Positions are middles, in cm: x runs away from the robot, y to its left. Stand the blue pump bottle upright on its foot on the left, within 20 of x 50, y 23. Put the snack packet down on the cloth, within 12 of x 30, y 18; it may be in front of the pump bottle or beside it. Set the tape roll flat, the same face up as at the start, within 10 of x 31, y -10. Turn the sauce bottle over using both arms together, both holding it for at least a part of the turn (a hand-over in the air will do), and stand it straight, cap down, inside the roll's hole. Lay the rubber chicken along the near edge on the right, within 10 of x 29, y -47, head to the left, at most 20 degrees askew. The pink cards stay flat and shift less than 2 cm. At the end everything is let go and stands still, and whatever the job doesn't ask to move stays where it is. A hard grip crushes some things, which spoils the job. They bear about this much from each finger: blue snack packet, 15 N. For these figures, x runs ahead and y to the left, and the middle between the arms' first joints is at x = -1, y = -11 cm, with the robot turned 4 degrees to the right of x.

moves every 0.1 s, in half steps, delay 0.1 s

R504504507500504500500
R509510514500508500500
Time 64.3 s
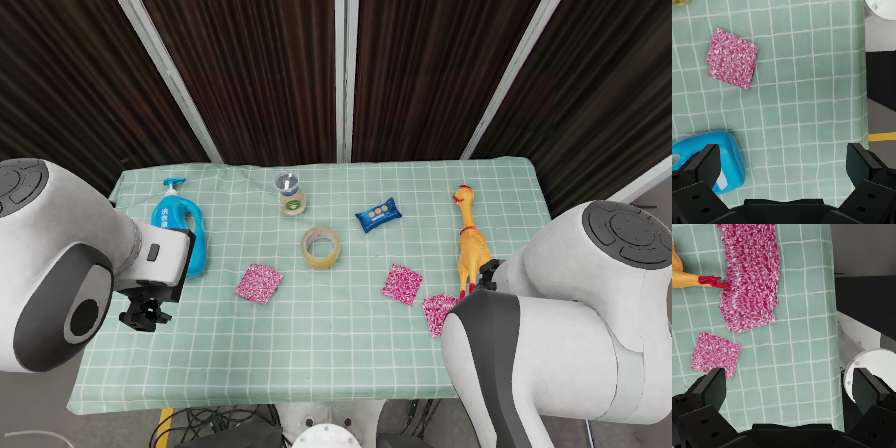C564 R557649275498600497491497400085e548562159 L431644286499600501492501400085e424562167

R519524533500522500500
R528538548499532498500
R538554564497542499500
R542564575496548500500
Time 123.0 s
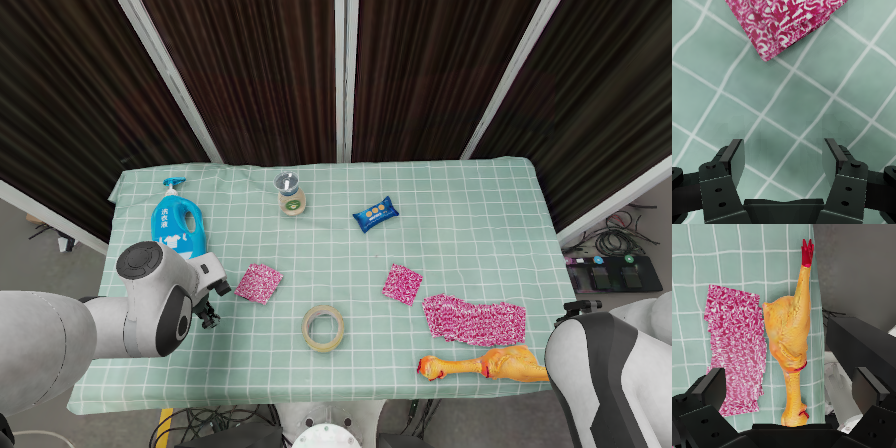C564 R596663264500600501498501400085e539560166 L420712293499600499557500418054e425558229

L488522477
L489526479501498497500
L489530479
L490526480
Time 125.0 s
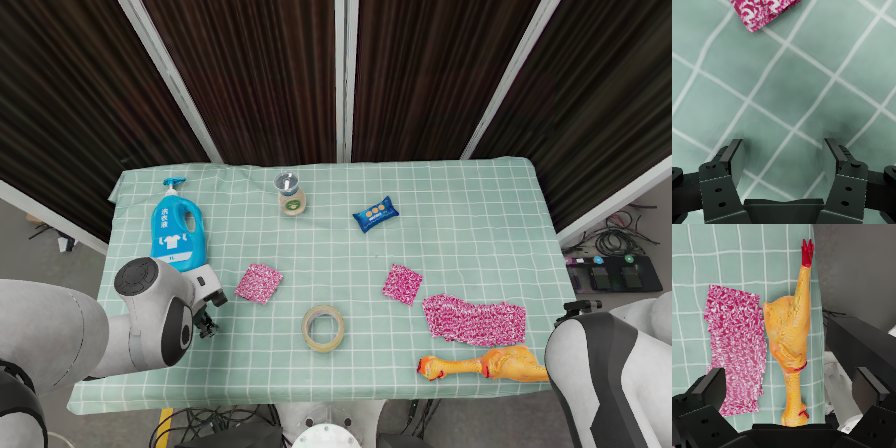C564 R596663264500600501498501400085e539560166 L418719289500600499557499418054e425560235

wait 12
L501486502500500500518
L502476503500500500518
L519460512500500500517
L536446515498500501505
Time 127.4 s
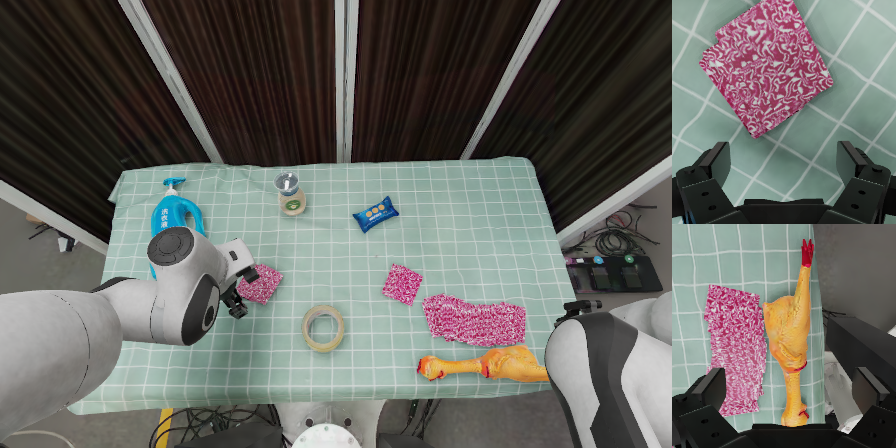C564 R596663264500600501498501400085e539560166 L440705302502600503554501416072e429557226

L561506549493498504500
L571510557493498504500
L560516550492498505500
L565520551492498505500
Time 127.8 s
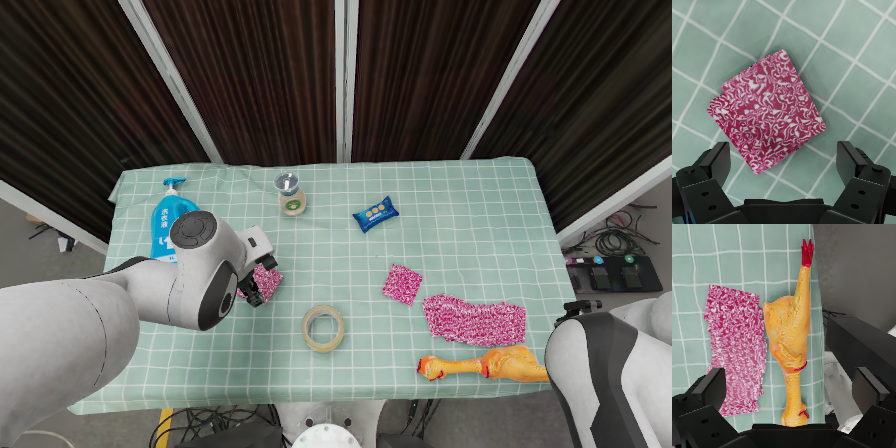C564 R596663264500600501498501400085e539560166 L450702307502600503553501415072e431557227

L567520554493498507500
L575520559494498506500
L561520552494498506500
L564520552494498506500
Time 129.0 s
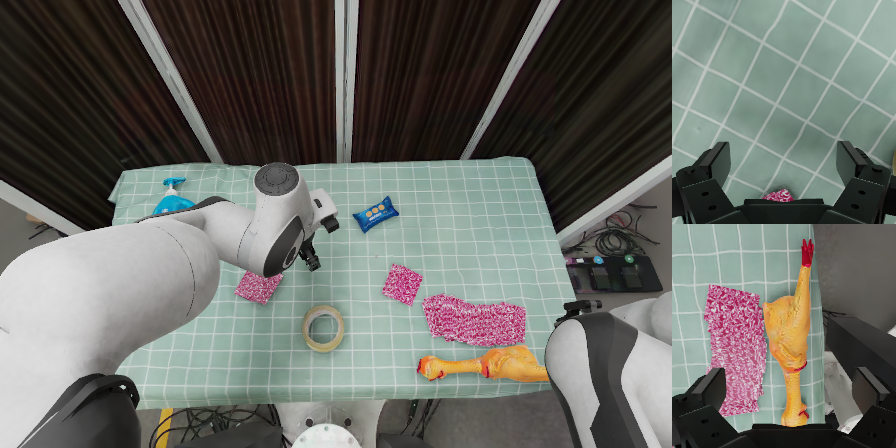C564 R596663264500600501498501400085e539560166 L481700326503600502550500413072e441565242

L569528561495496508500
L574528565495496508500
L560528557495496508500
L563530559496498509500
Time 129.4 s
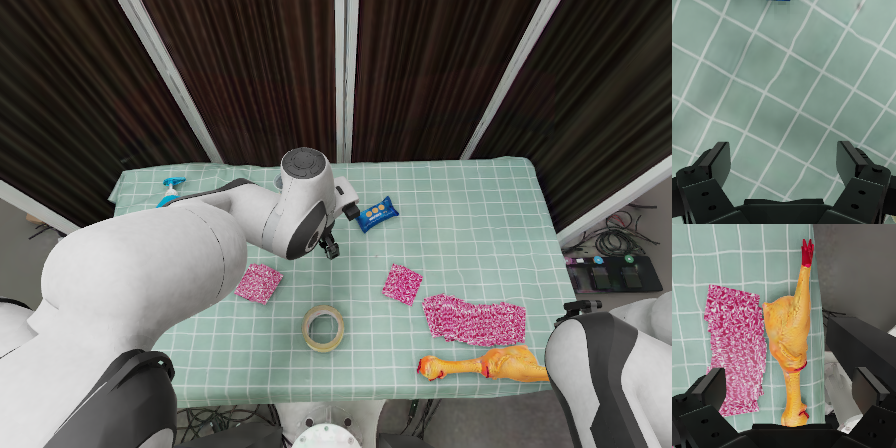C564 R596663264500600501498501400085e539560166 L491699333504600501550499413072e445569247

L566532563496498509500
L573532567496498509500
L558532558496498509500
L562536560498496508500
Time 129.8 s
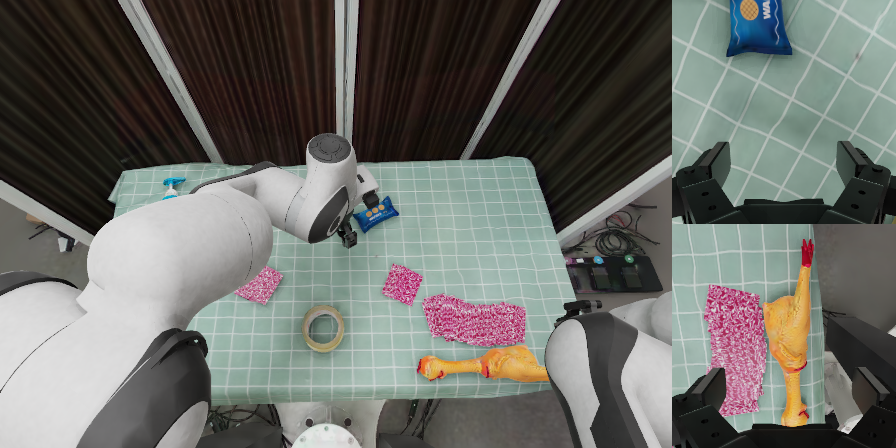C564 R596663264500600501498501400085e539560166 L501700340503600501548499412072e450574252

L563536562498496508500
L568536566498496508500
L556534559496498509500
L552536557496496509500
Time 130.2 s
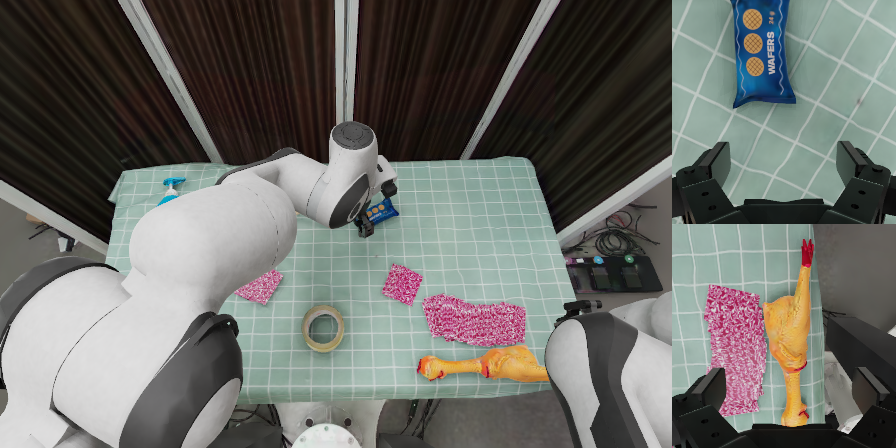C564 R596663264500600501498501400085e539560166 L511700346504600500547499412072e454580257

L545536552499496510500
L540536548499496510500
L534534542499496510500
L528532537499496510500
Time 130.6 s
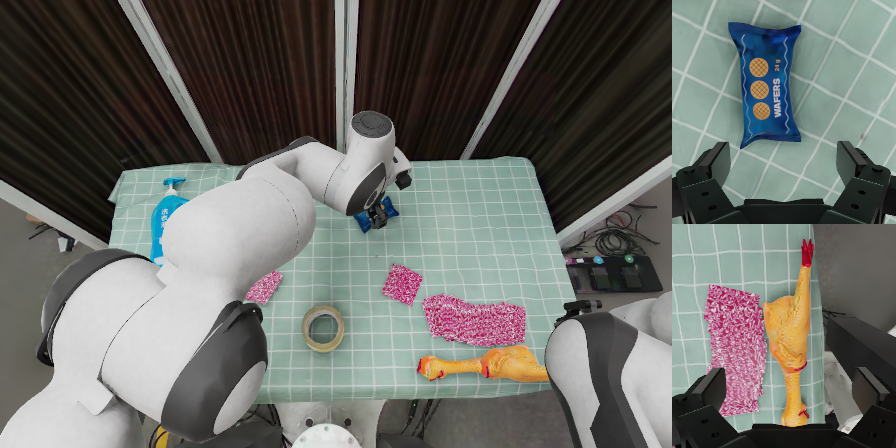C564 R596663264500600501498501400085e539560166 L518701351504600500546498411072e457586261

L520532532499494510500
L515530528499494510500
L513530528499494510500
L512530526499494510500
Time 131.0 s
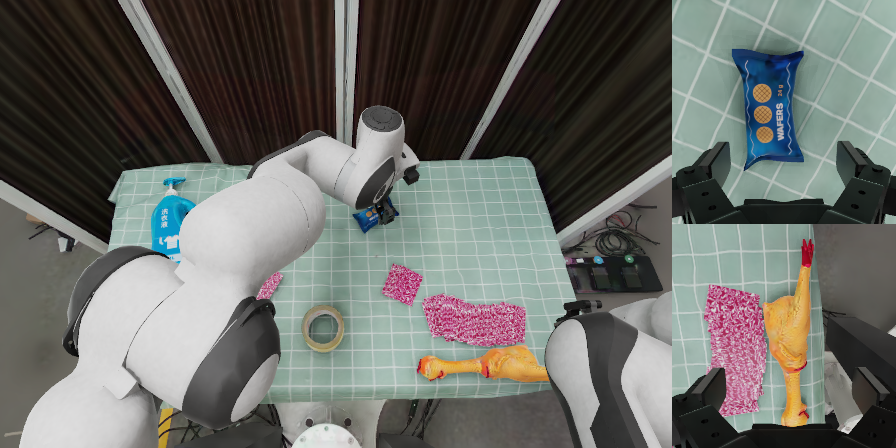C564 R596663264500600501498501400085e539560166 L521701354504600500546498411072e460590263

L512530526499496510500
L509532522499496510500
L505532518499494510500
L500530514499494510500
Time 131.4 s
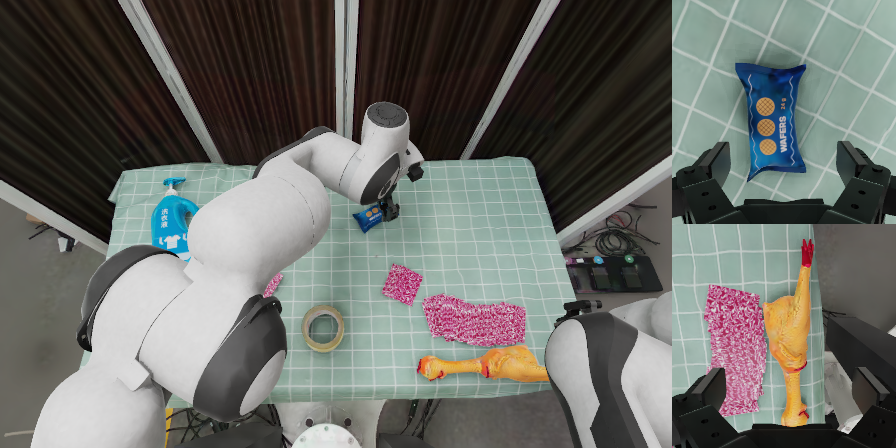C564 R596663264500600501498501400085e539560166 L523702356504600499546498411072e461592264

L496530512499494510500
L495528510499494510500
L495528510501494509500
L497524511500496507500
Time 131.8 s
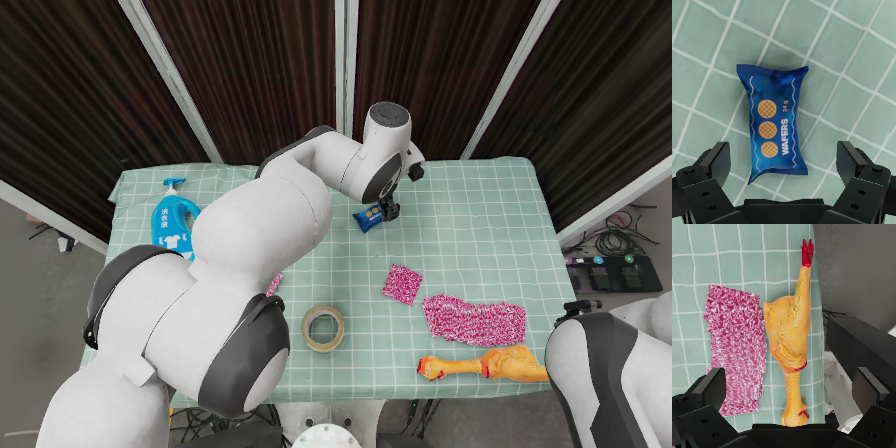C564 R596663264500600501498501400085e539560166 L523703356502600499547499412072e461594265

L501516509
L502506506
L500498504
L498494501
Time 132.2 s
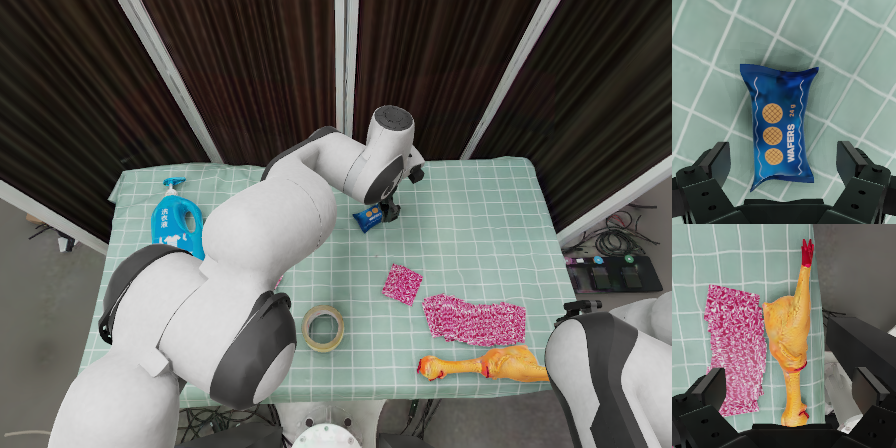C564 R596663264500600501498501400085e539560166 L523706357500600499548499412072e462597266

L499494498
L498496497
L497496495
L497498495
L497498495
L497498495
L497498495
L497498495
L497498495
L497498495
L497498495
L497496495
L498496497
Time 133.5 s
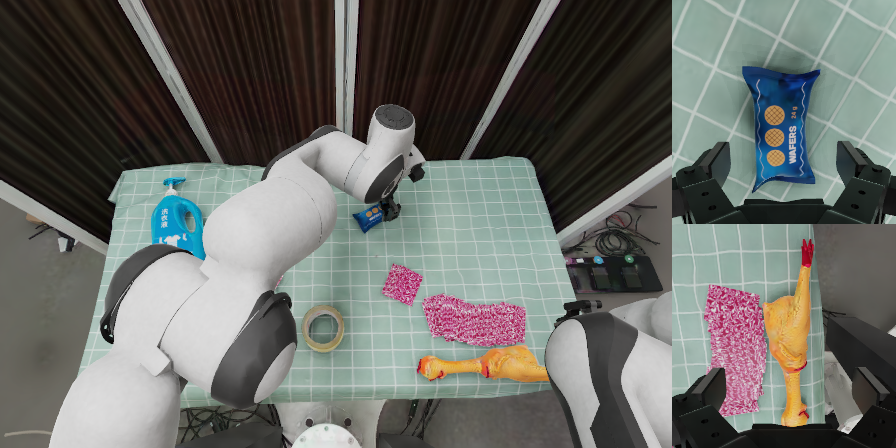C564 R596663264500600501498501400085e539560166 L523706357499600499548499412072e462597266

L499496498
hold
hold
hold
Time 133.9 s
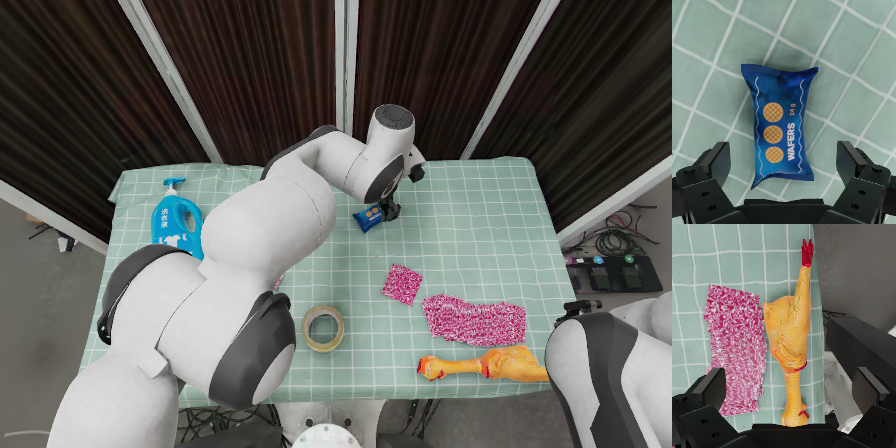C564 R596663264500600501498501400085e539560166 L523705357499600499548499412072e462596266

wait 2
L499508503
L499512503
L499518503
L500522504
L503522508
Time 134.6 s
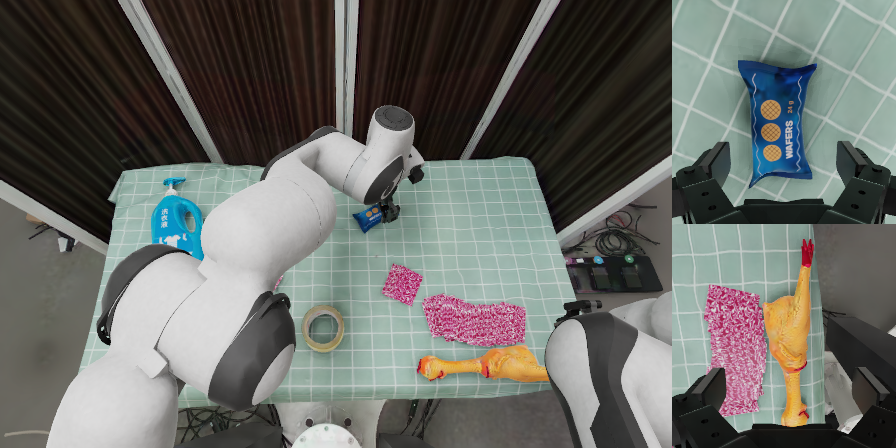C564 R596663264500600501498501400085e539560166 L522706356499600498548499412072e462596266

L504526510
L506528513503498498500
L505532516
L505536516
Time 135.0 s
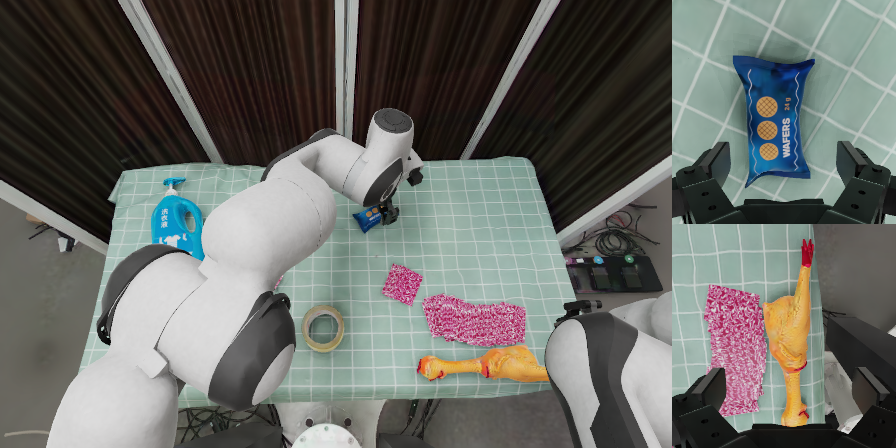C564 R596663264500600501498501400085e539560166 L522707355499600498548499412072e462597266

L506538517
L506540517
L506540517
L507538519
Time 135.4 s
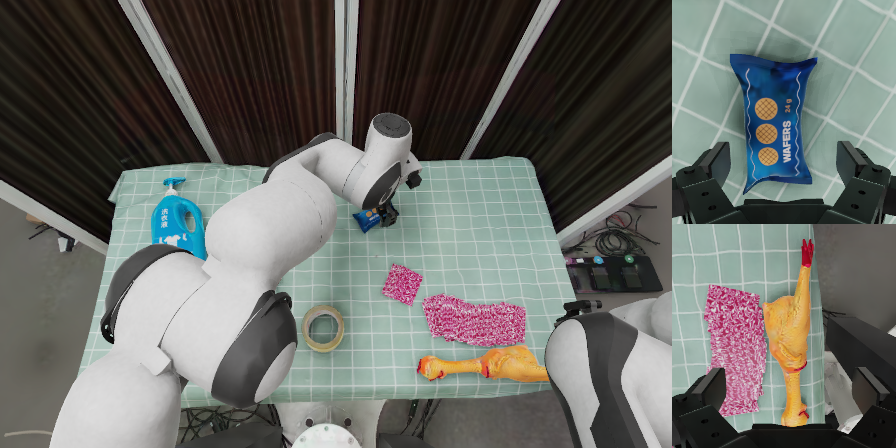C564 R596663264500600500498500400085e539560166 L522711355499600498548499412072e462598266

L507536519
L507536519
L508536521
L508536521
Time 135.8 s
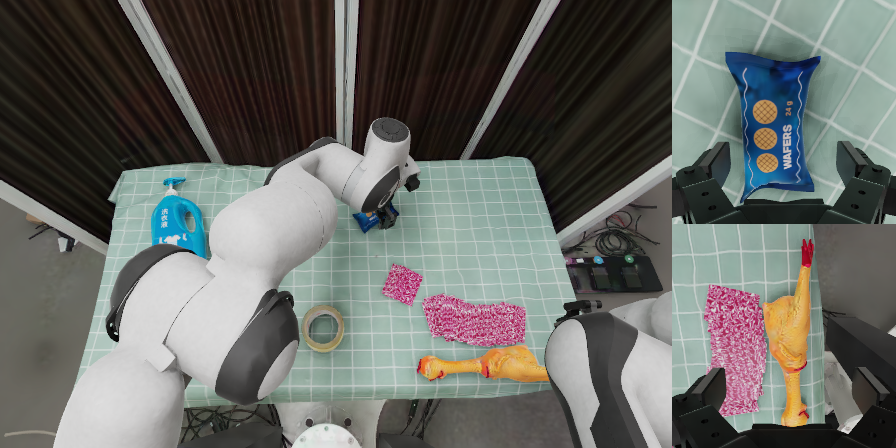C564 R596663264500600500498500400085e539560166 L522714355499600498548499412072e463599267

L508538521503496498500
L508534521
L511528521
L511522521
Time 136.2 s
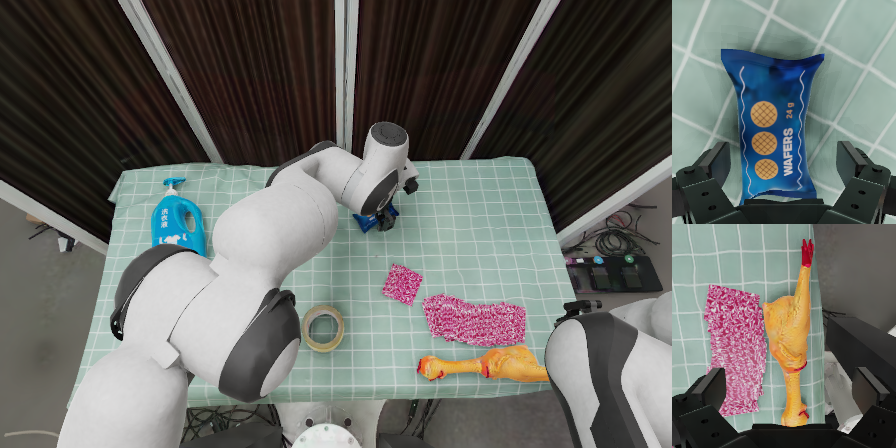C564 R596663264500600500498500400085e539560166 L521716355499600498548498412072e463600267

L512518523
L512516523
L512516523
L510516520
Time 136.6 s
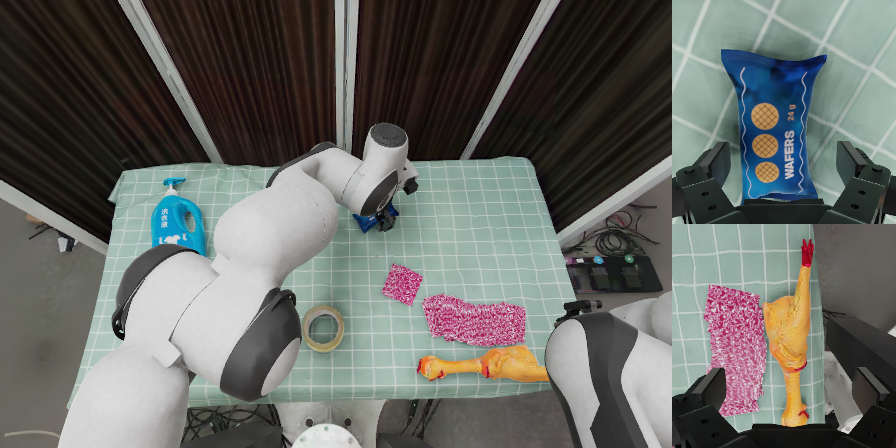C564 R596663264500600501498501400085e539560166 L522717356499600498549499413072e463601268

L510514515
L508508509
L505502504
L503496501
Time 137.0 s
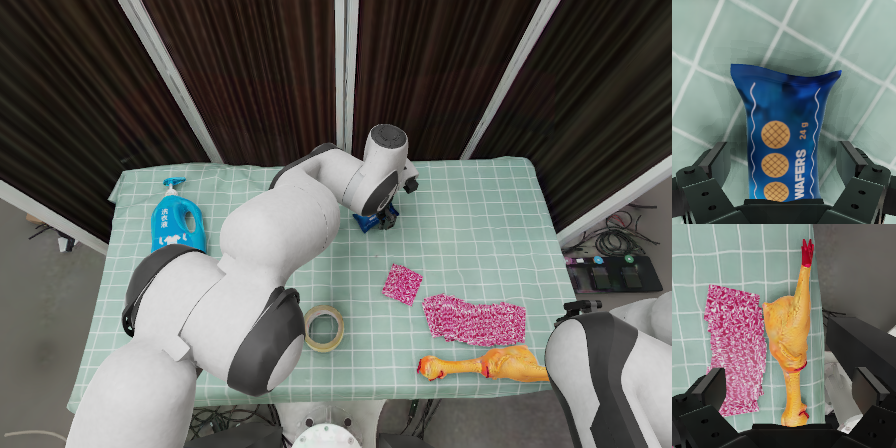C564 R596663264500600501498501400085e539560166 L523719358500600499549499413072e464604269

L499494498
L498494497
L497496495
L497496495
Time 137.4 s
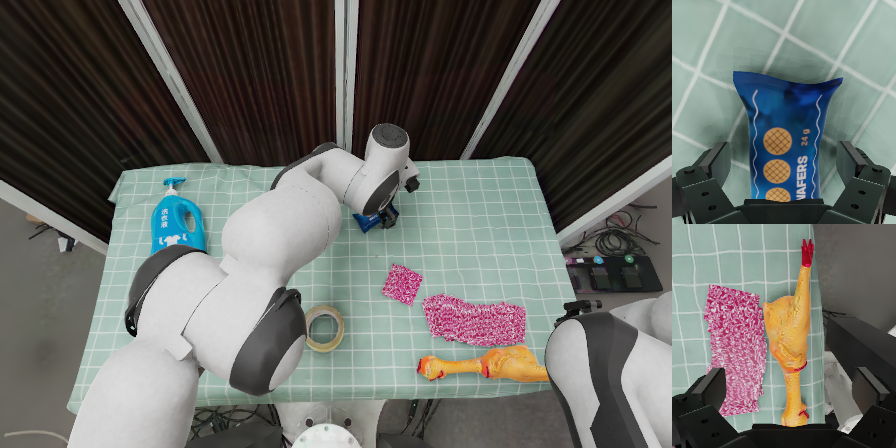C564 R596663264500600501498500400085e539560166 L523719358500600500549500413072e464604269

L497496495
L497496495
L497496495
L497496495
L497496495
L497496495
L497496495
L497496495
L497496495
L497498495
L497498495
L498500494
L500500496
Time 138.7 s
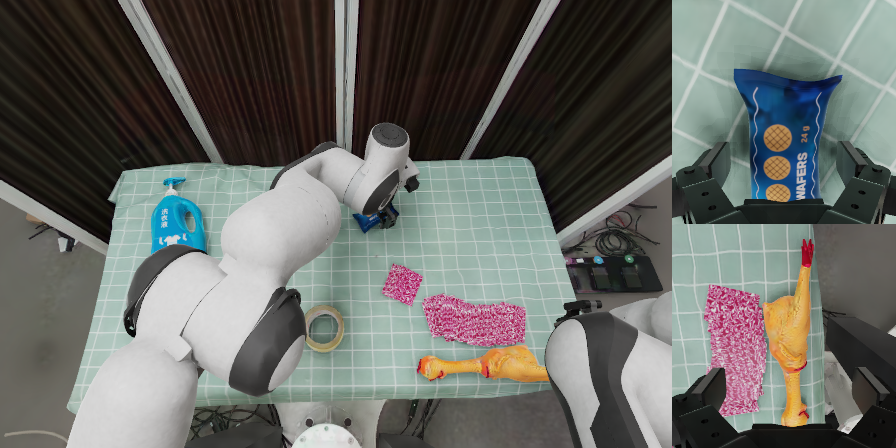C564 R596663264500600501498500400085e539560166 L523718358499600499549500413072e464604269

hold
hold
hold
hold
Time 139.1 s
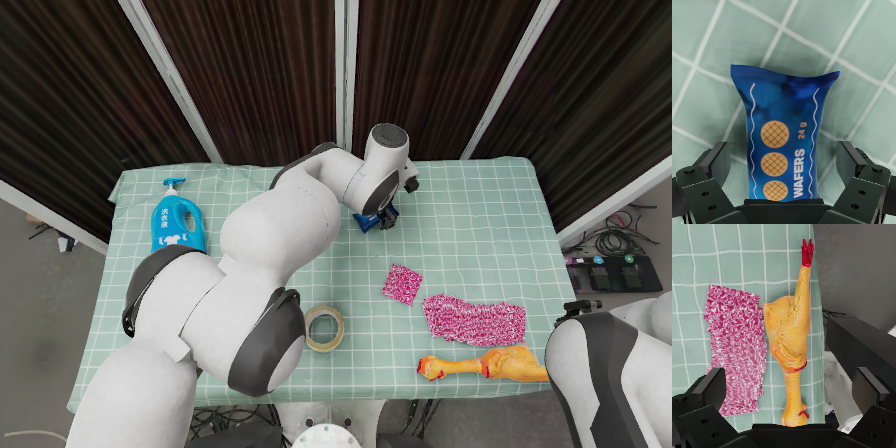C564 R596663264500600501498500400085e539560166 L523718358499600499549499413072e464604268

L501502502500500500490
L501504502500500500490
L501504502500500500483
L501504502500500500491
L501504502500500500492
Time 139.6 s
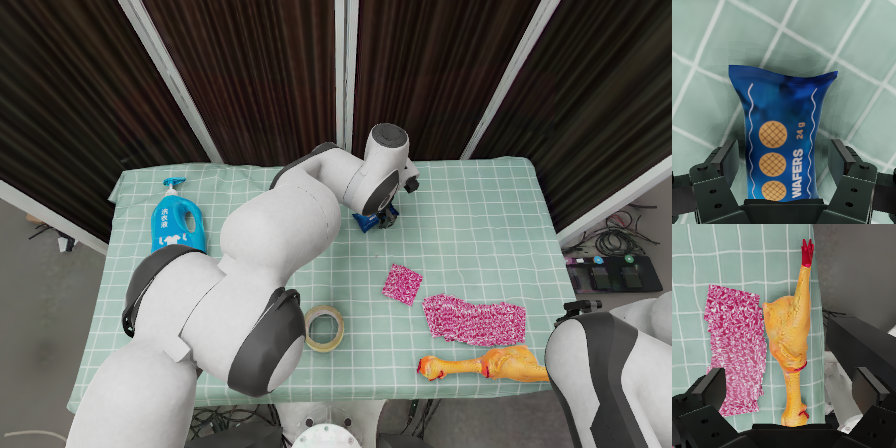C564 R596663264500600501498500400085e539560166 L523718358500600499549499413054e464604268

L501506502
L501506502
L501506502
L501506502
L501506502
L501506502
L501506502
L501506502
L501506502
L501506502
L501504502
L501504502
hold
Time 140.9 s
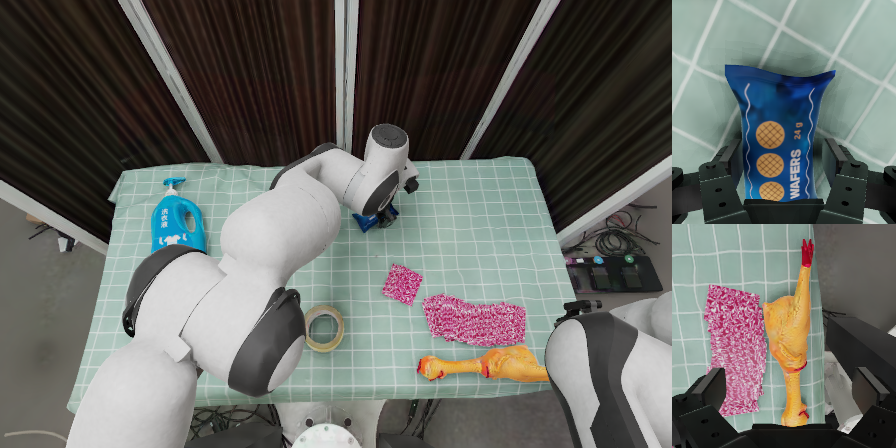C564 R596663264500600501498500400085e539560166 L522719357499600499550499413054e464604269

L502500503
L502500503
L502500503
L502500503
L502500503
L502500503
L502500503
L502500503
L502500503
L502500503
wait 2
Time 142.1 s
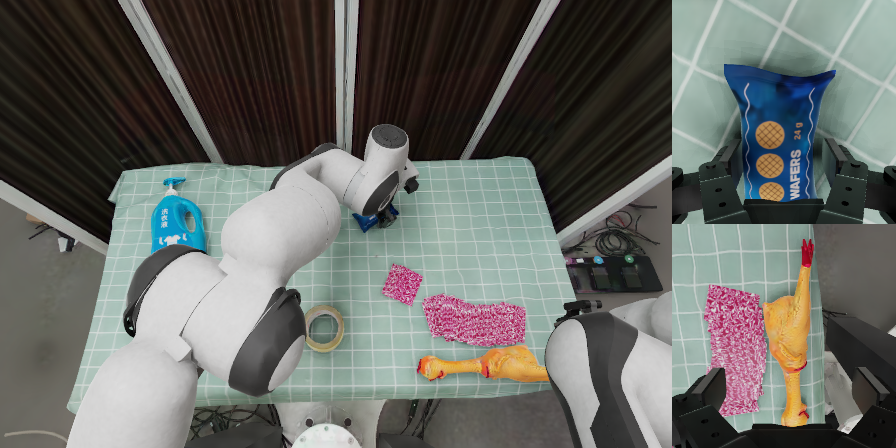C564 R596663264500600501498500400085e539560166 L523719358499600499550499413054e464604269

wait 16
L500490500
L500480500
L500470500
L497460499
L496464498
L491468494
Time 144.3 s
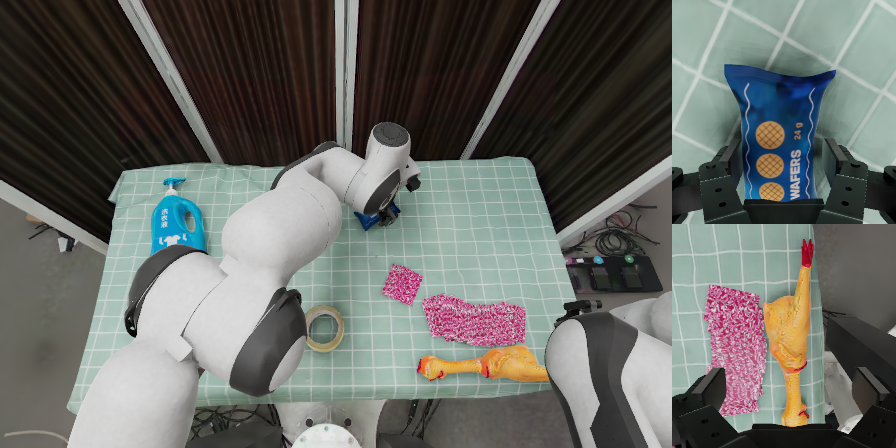C564 R596663264500600501498500400085e539560166 L524718359500600500549500413054e464604269

L489472490
L490474488
L490474488
L488476489
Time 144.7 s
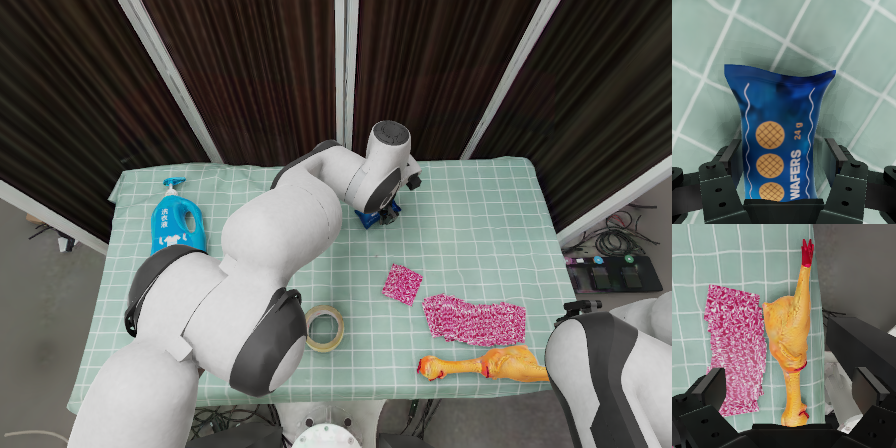C564 R596663264500600501498500400085e539560166 L524717359500600500549500413054e464604268

L490478488
L491484489
L491492489
L492500491
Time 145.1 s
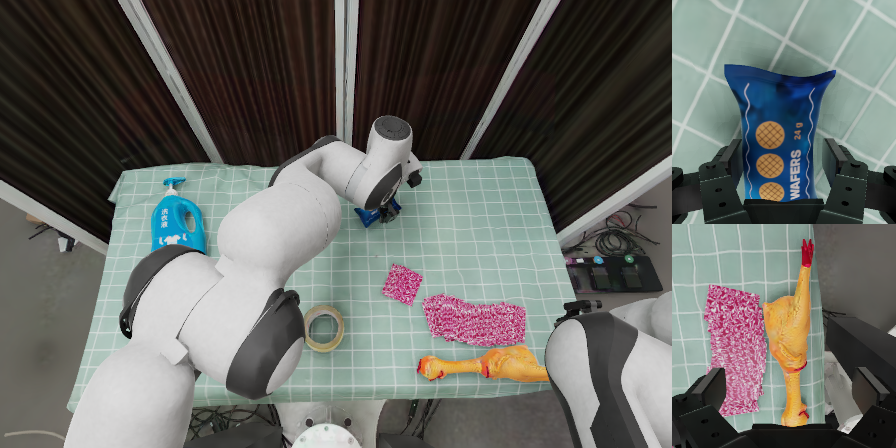C564 R596663264500600501498500400085e539560166 L523714359500600499549500413054e464602268

L493504493
L498504497
hold
L502500503
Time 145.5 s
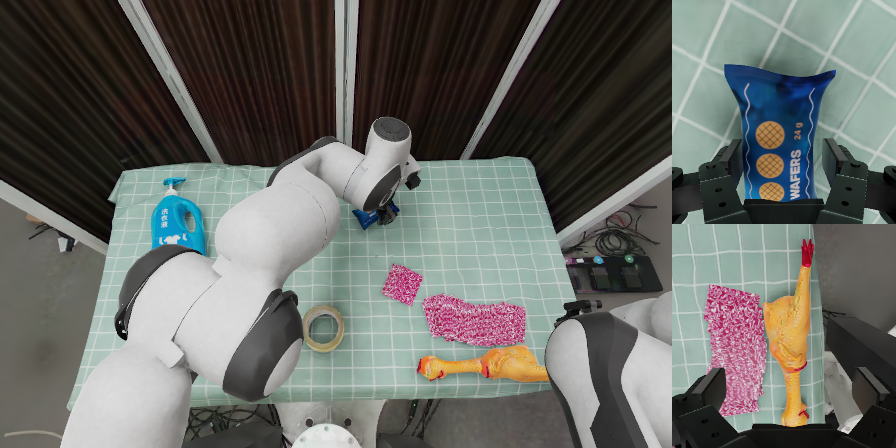C564 R596663264500600501498500400085e539560166 L522714357499600498549499413054e464601267

L503500505
L503500505
L503500505
L503500505
L502500503
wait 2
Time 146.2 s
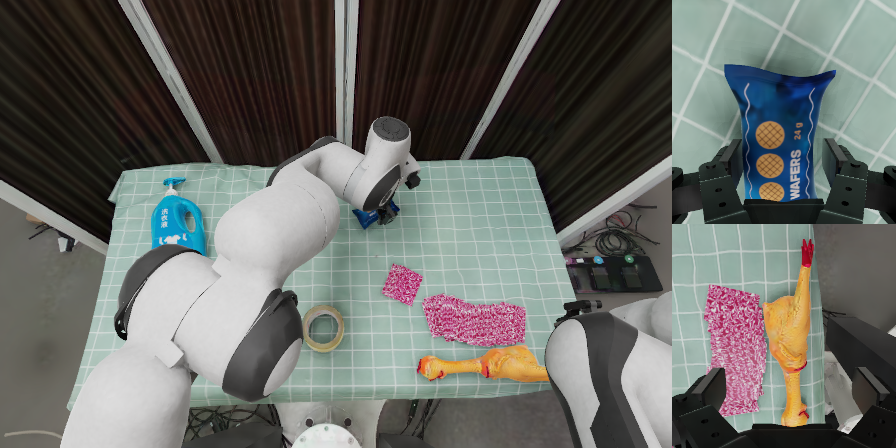C564 R596663264500600501498500400085e539560166 L522714358499600499549500413054e463601267

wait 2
L502496499
L502490499
L490480492
L479470485
L452466469
L432464456
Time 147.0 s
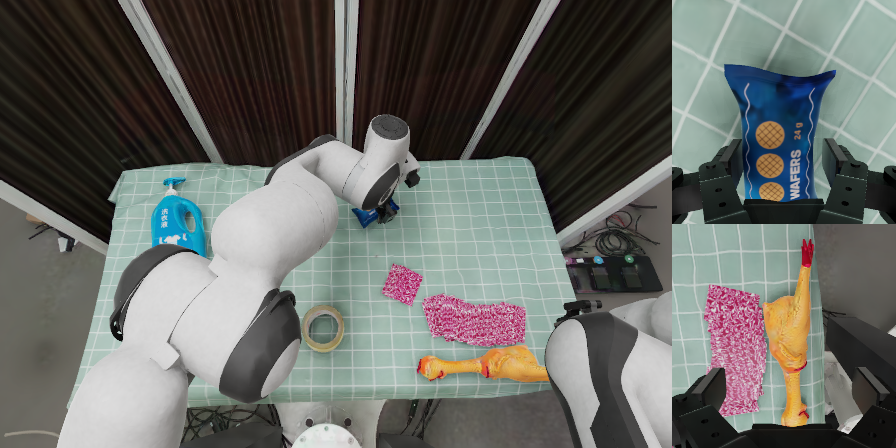C564 R596663264500600501498500400085e539560166 L521711357500600500550500413054e462598266

L439472456500500500500
L431478447
L426484443
L425488441500502500500
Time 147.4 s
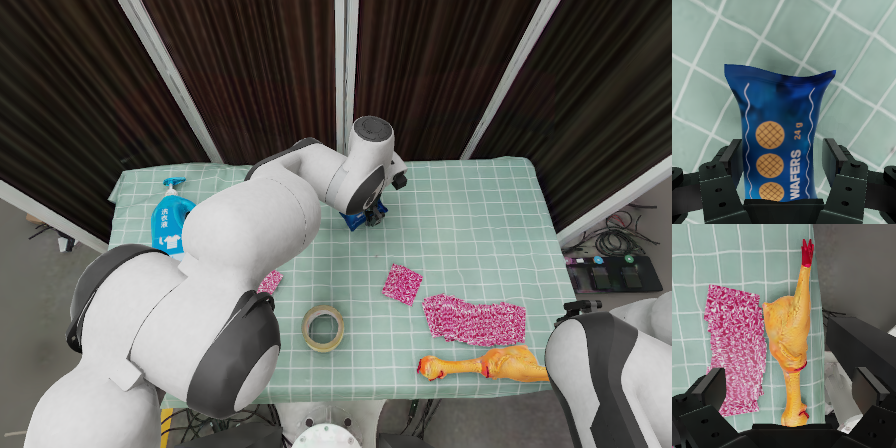C564 R596663264500600501498500400085e539560166 L512708352500600500551500414054e457589263

L418488438
L413486437500500500500
L425486445
L423486445
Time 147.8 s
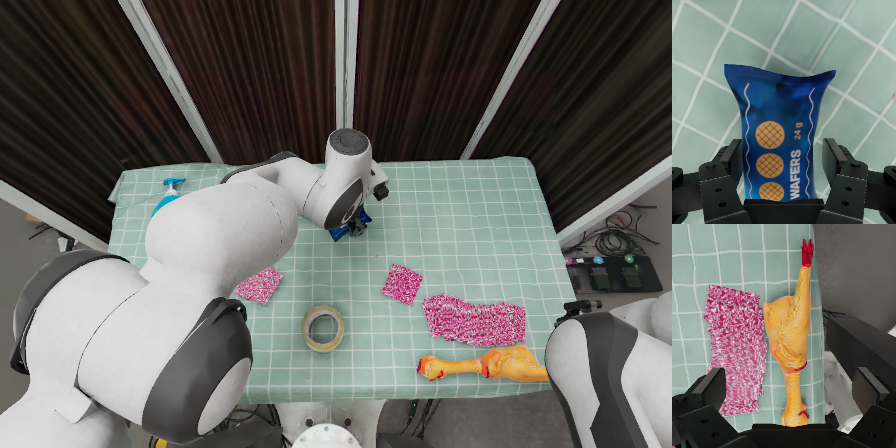C564 R596663264500600501498500400085e539560166 L500708345500600500553500415054e452581258

L423486445
L424488446500502500500
L420488444
L419488442500500500500
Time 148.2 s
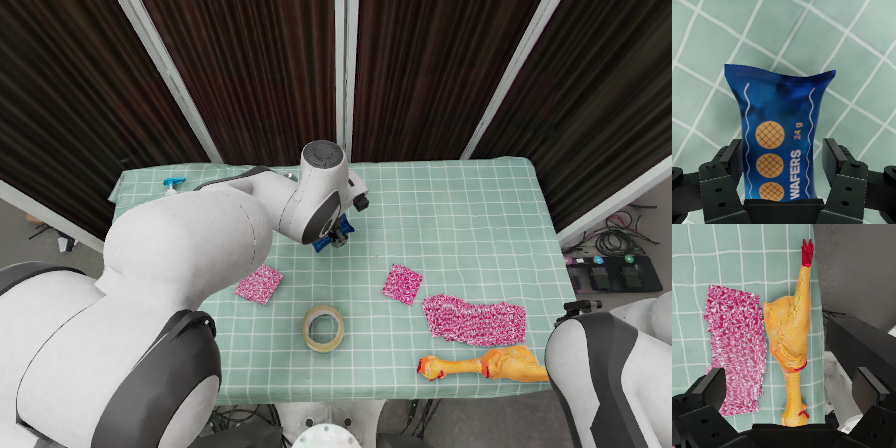C564 R596663264500600501498500400085e539560166 L489707337499600499553500415054e448574253

L423488445
L420488444
L420488444502500499500
L424488446
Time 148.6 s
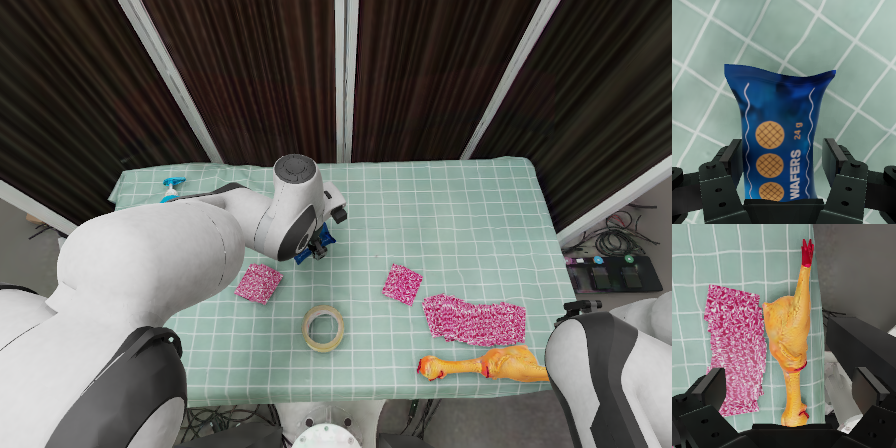C564 R596663264500600501498500400085e539560166 L477707330499600499555500416054e443569248

L421488446
L421488446
L425488448502502499500
L425490448
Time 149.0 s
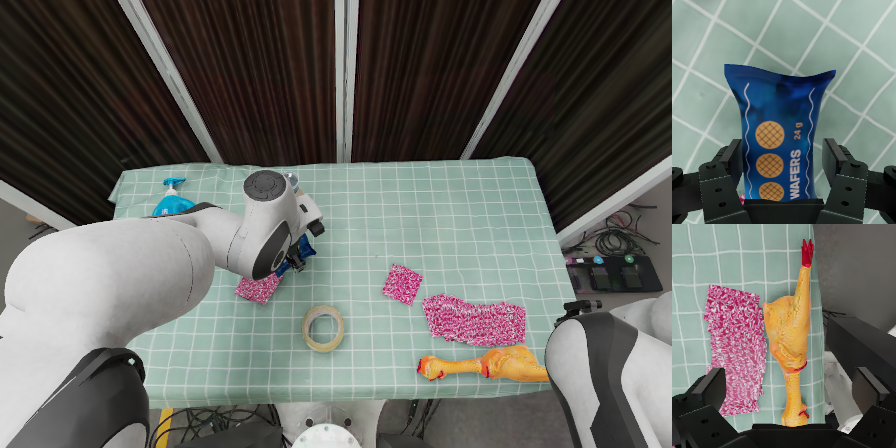C564 R596663264500600501498500400085e539560166 L465707322499600499556500417054e439565242

L424490446502500499500
L426490450
L425492448
L423492449
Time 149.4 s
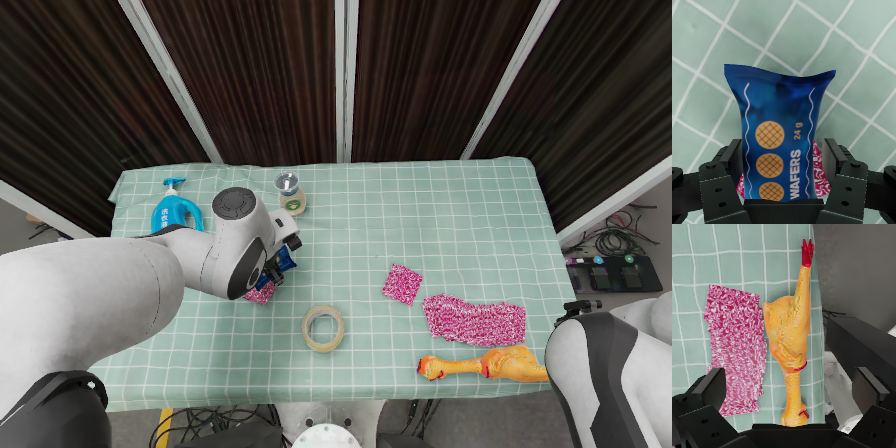C564 R596663264500600501498500400085e539560166 L454707314499600499557500418054e435561237

L427492451502502499500
L427492451
L424492451502500499500
L428492453
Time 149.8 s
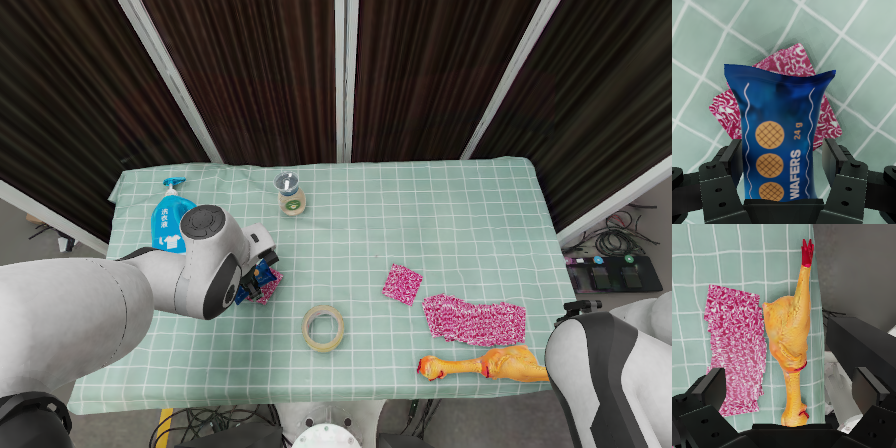C564 R596663264500600501498500400085e539560166 L442708306499600498558499418054e431559232

L427492451
L425494453502500499500
L437492460
L435498461
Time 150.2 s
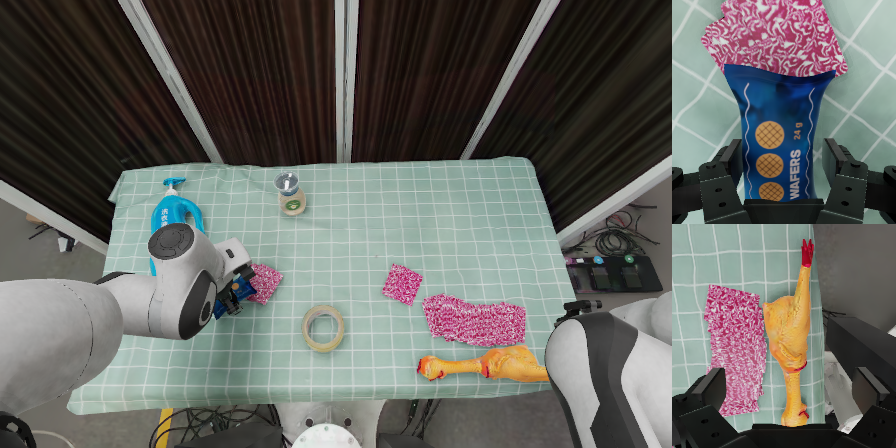C564 R596663264500600501498500400085e539560166 L431709298499600498559499419054e428557228

L439502463
L446502470
L455510477
L464514485504502500500
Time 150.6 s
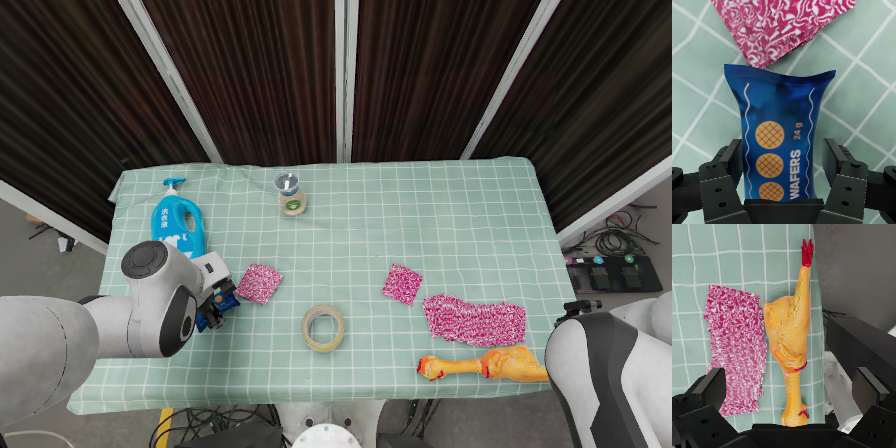C564 R596663264500600501498500400085e539560166 L423711291500600498560499420054e426557226

L472516489
L479516497
L485520502
L488522507
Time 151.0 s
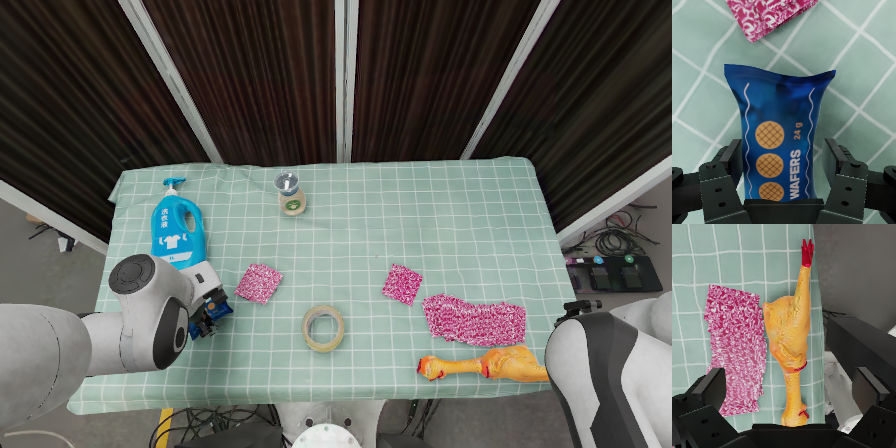C564 R596663264500600501498500400085e539560166 L420713288500600500560500420054e425557227

L490526511
L490530511
L491530513
L494530513
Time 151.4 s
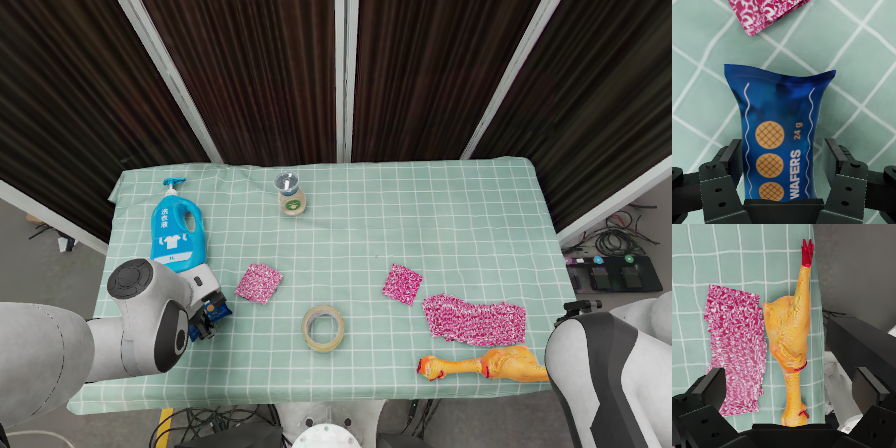C564 R596663264500600501498500400085e539560166 L419714288500600501560500420054e425557228

L495530515
L496526517
L496522517
L497518518
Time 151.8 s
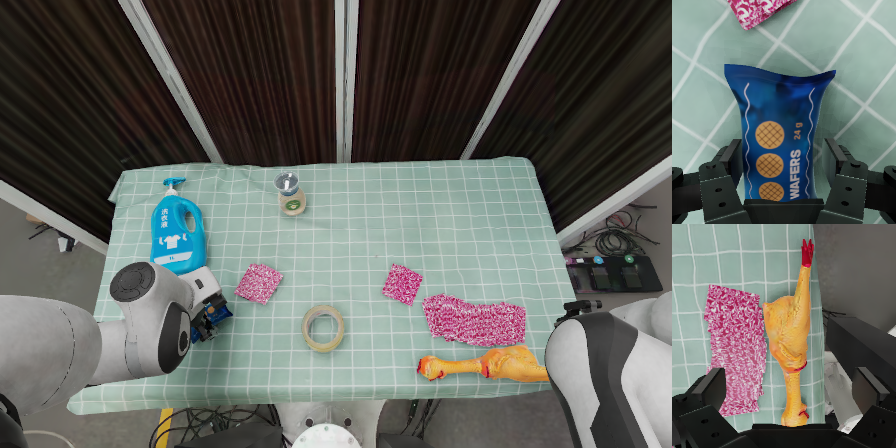C564 R596663264500600501498500400085e539560166 L419716287500600500560500420054e425558231

L496514519
L497512521
L497512521
L497512518
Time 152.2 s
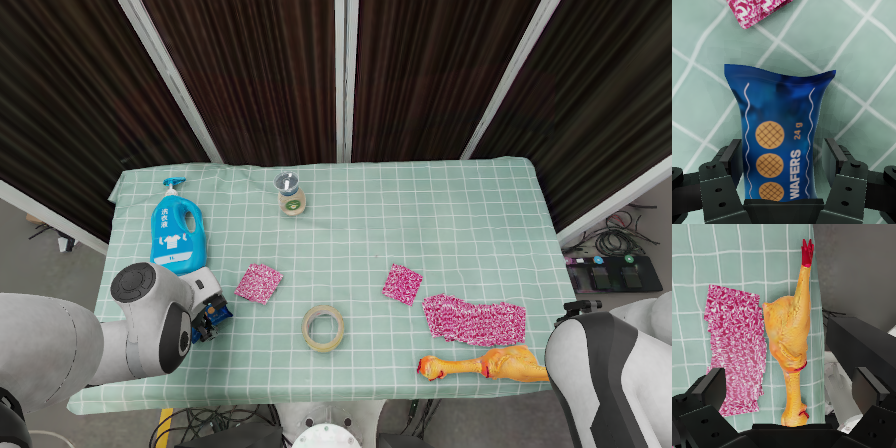C564 R596663264500600501498500400085e539560166 L419717288500600500560500420054e425559232

L498512515
L499508510
L500504504
hold
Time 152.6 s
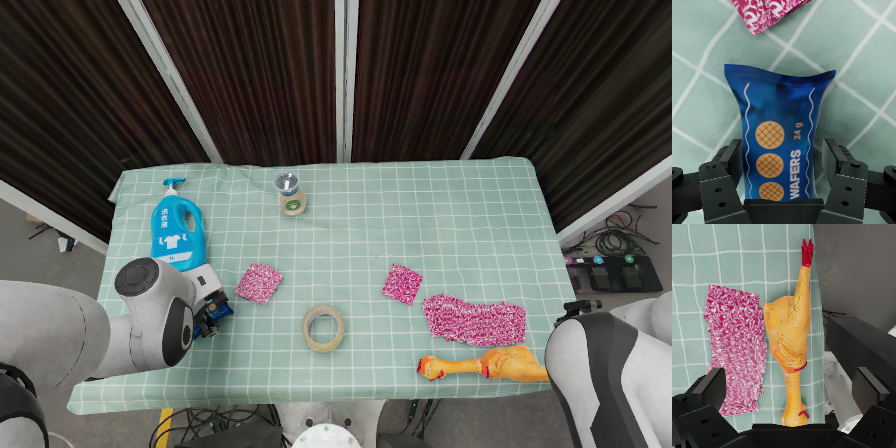C564 R596663264500600501498500400085e539560166 L419719290500600500559500419054e425560235

L501496497
L501494497
L501494497
L501494497
L501494497
L501494497
L501494497
L501494497
L501494497
L501494497
L501494497
L501494497
L500496496
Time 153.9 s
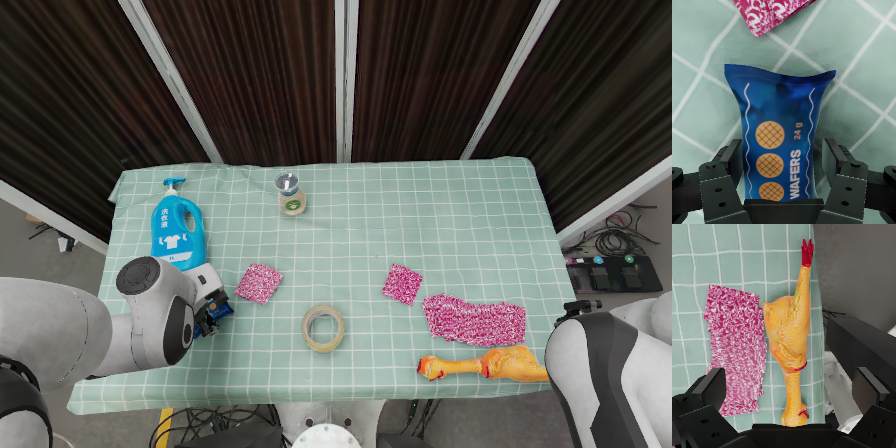C564 R596663264500600501498500400085e539560166 L419719290500600500559500419054e425560235

L500498496
L500498496
hold
hold
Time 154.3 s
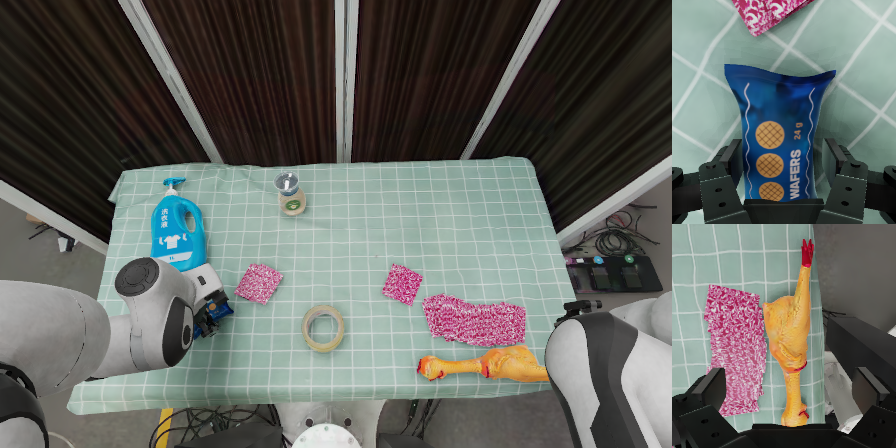C564 R596663264500600501498500400085e539560166 L419718290500600500559500419054e425560235

hold
hold
hold
L500500500498500501518
L500500500498500501518
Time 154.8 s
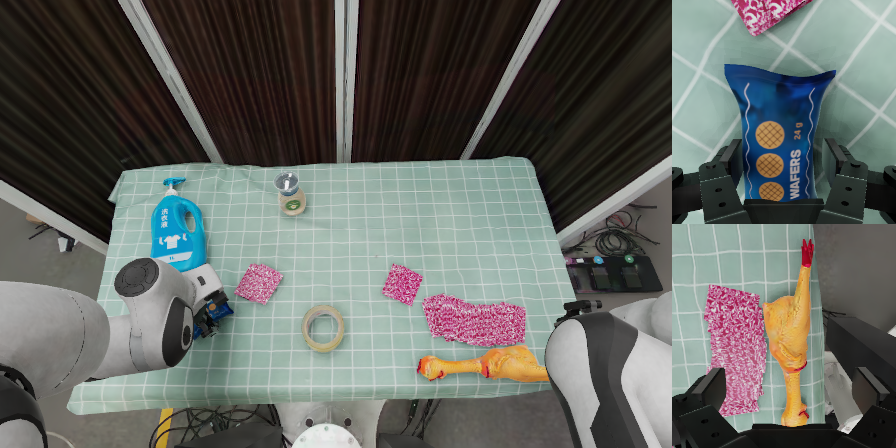C564 R596663264500600501498500400085e539560166 L419718290500600500559500419055e425560234

L500498500498500501517
L502498499498502501505
L503488501
L504480500
